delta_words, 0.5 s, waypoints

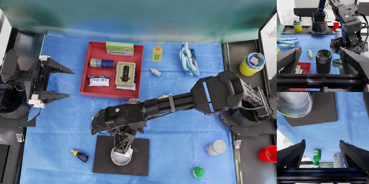R 6 835 130, 38 91 -18, 30 7 95, 60. L -207 641 270, 100 6 -6, -6 1 -100, 69. Camera 942, 1 94 35, 100 -1 0

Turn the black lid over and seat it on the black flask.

R left 61 down 19 near 2 tipaway 8 tipleft 10 open 1 L right 0
